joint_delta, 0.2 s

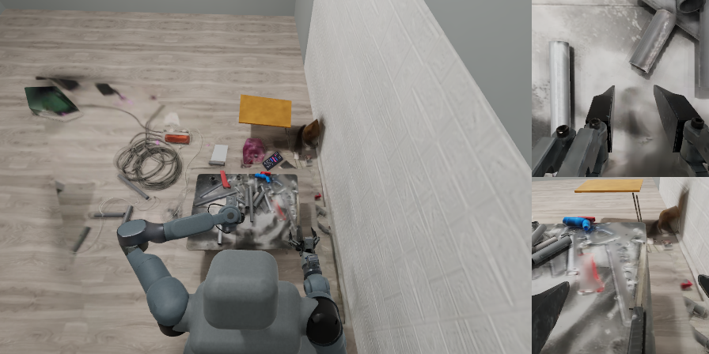R joints -102 70 30 127 15 -12 2, 409 -211 119, 94 14 -32, 15 -99 -1, 101. L joints -4 -48 57 -110 -136 13 -78, 464 106 72, 34 2 -94, 6 -100 0, 32. Camera -81 -47 1403, 51 1 -86, 3 -100 1

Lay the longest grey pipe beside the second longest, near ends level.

L481410491569492485470501
